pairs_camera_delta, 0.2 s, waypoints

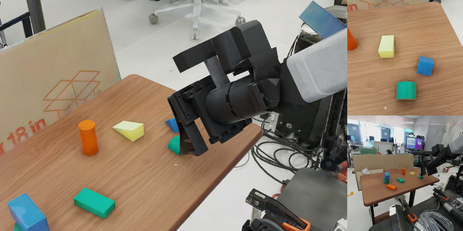R 46 43 733, -51 19 84, 73 -41 54, 69. Camera 526, 0 -80 -60

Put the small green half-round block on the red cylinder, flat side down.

position x=-5 y=+1 z=+7 rotation rx=-0.1 ry=+0.0 rz=+0.0 grip=-1
